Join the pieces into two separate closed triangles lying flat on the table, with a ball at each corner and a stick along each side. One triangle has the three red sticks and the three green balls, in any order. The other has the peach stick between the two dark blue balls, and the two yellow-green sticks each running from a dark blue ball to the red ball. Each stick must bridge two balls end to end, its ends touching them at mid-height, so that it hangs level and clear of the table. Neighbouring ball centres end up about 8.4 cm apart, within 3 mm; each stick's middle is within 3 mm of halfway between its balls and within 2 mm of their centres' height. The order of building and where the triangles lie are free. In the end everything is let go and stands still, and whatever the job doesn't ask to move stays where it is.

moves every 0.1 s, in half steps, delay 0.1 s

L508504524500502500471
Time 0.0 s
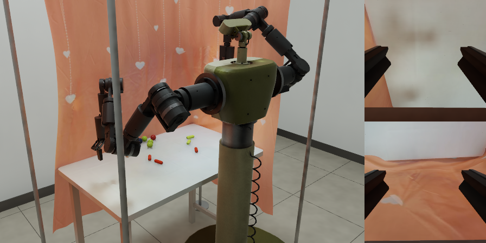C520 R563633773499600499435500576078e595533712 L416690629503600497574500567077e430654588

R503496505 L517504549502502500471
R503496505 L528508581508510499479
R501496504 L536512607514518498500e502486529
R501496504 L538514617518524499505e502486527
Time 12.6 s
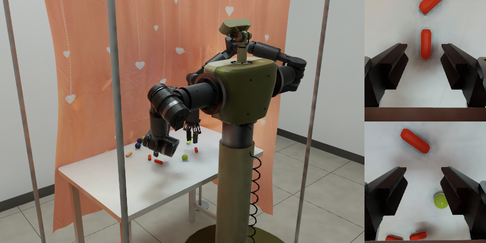C520 R513702707501599490565492425041e569574724 L470705677485598510556501583041e466660615

R471510437494464513500e490522496
R476506446495468509500e492518497
R480504458495474507500e493516495
R487504468495484505500e496510497
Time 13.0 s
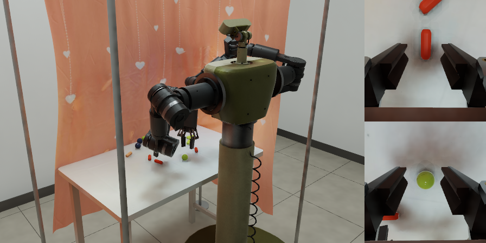C520 R507704694496599485584495446041e567578724 L470705677485598510556501583041e466660615

R493502483497492504500e498506500
R497500493e500502500
hold
hold
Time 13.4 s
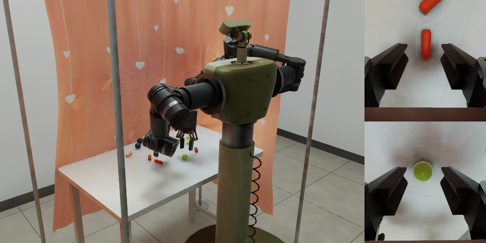C520 R505704691495598483587496451041e566581723 L470705677485598510556501583041e466660615

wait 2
R496524497e495524503
R493570491e490572511
R498578488e490582511
R503542492e495542503
R500508498
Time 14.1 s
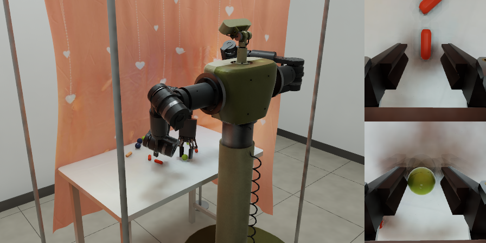C520 R505716689495598482587496451041e565591725 L470705677485598510556501583041e466660615

hold
hold
hold
hold
R500500498500500500484 L500522502500502500495
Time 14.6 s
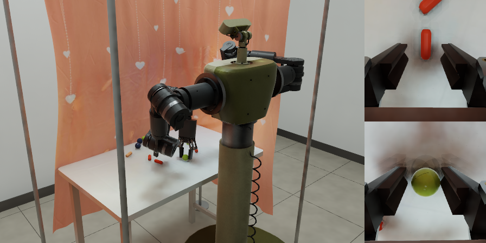C520 R505716689495598482587496451041e565592725 L470705677485598510556501583041e466660614

R500500498500500500484 L499542506500502500495
R500500500500500500488 L495544503500502500495
R500500500500500500493e509524518 L495542503
R500498500500500500493e511528522 L496532501e485504490
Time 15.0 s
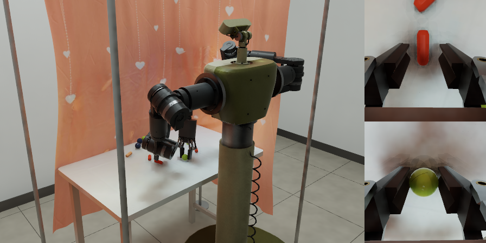C520 R504716689494598482587496451033e565592725 L470712679486598510558500582036e465662612

R500494500500500500493 L496520501e485500494
R500496502 L498510500
hold
hold
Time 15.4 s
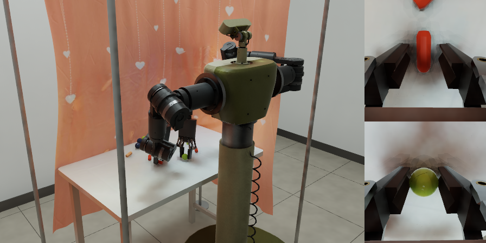C520 R504715689495598482587496451033e565594727 L469717679486598510558500582036e464663610

hold
L500500500500500500472
L500500500500500500472
L500500500500500500483
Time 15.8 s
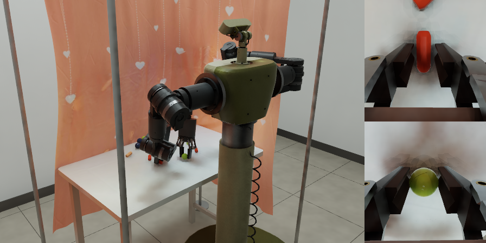C520 R504715689495598483587496452033e565595727 L469716679485598510558500582021e464663610

L502500500500500500493
L500500500500500500493
L500500500500500500493
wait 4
L505476497500504498490
L507452495500506498490
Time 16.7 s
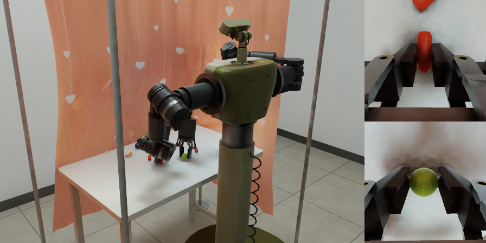C520 R504715689495598483587496451033e566595727 L469716679485598510558500581017e463662611

L535436485499524492490
L565426476500544486490
L592454468503558482490
L609484460505568481490
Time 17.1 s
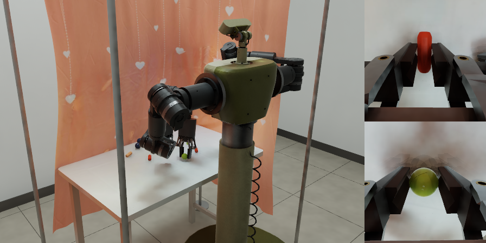C520 R504715689495598483587496451033e566595727 L479703675496599513576495565016e463661613

L609502460509564483490
L603510465510558485490
L573534483510546487490
L544554503507534491490
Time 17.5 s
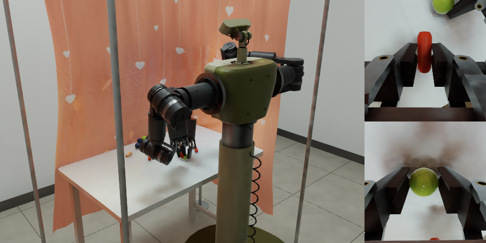C520 R504715689495598483587496451033e566595727 L501703668515597517596481523016e464665608

L519548519505518495490
L502538529502508498490e514512490
L498520526e522508501
L501504522
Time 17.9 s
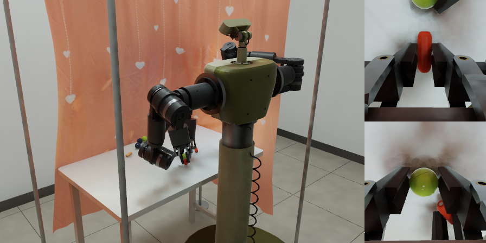C520 R504715689495598483587496451033e566595727 L505713671520596517597478509016e463668603

L500500512
hold
hold
hold
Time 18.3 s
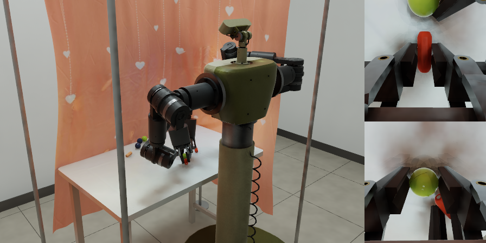C520 R504715689495598483587496451033e566595727 L505713673520596517597478509016e465668605

L495498503
L493494507
L496496512
L500498514
L500500514
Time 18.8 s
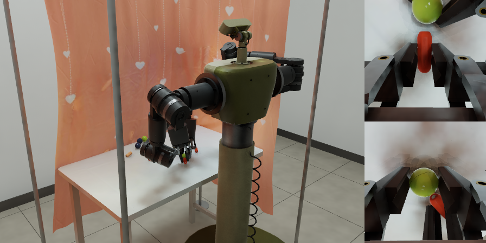C520 R504715689495598483587496451033e566595727 L504713675520596518597478509016e464667606

L498500514
L498500514
L500500516e509498507
L500498510e510500504
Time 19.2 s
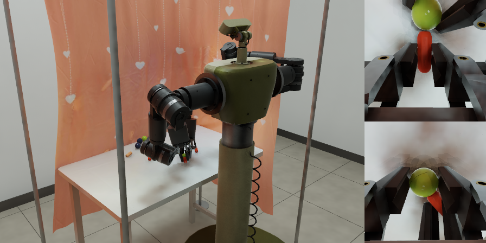C520 R504715690495599484587497452033e566595727 L504713678520596517597478509016e465666607

hold
hold
hold
L502500500
L504498501
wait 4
L500500500500500498524
